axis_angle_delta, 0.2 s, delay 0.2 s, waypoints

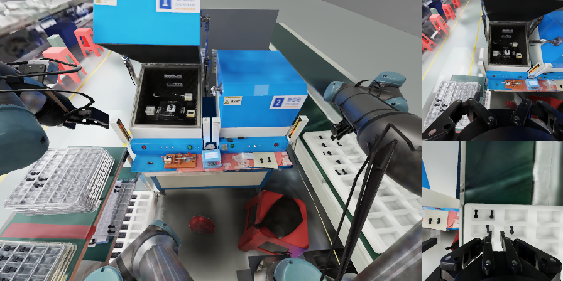R 529 -664 171, -1 0 -100, 6 -100 0, 24. L 374 316 423, 49 2 -87, 2 -100 -1, 88. Camera 33 -10 750, 65 -4 -76, -4 -100 2

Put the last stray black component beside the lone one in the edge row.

right position: -0.2 -5.9 0.4; rotation: 0.80 -0.60 -0.01 0.5; gripper: 2.5
